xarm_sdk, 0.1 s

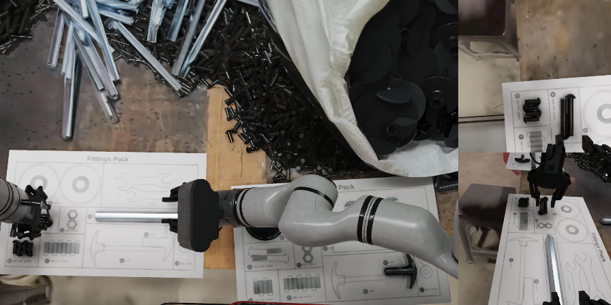R 266 150 52, 7 64 -76, 99 1 10, 30. L 252 374 46, 0 -1 -100, 100 -7 0, 30. Camera 134 45 1034, 24 0 -97, 2 -100 0
right.set_servo_cartesian([266.5, 149.5, 52.3, 172.3, -39.6, 95.6])
right.set_gripper_position(412)
left.set_servo_cartesian([252.0, 374.4, 45.5, -179.8, 0.4, 85.7])
left.set_gripper_position(406)

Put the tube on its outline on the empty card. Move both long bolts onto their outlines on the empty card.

right.set_servo_cartesian([264.2, 149.5, 51.1, 172.8, -39.6, 95.4])
right.set_gripper_position(423)
left.set_servo_cartesian([252.9, 374.0, 45.8, -179.9, 0.6, 85.9])
left.set_gripper_position(414)
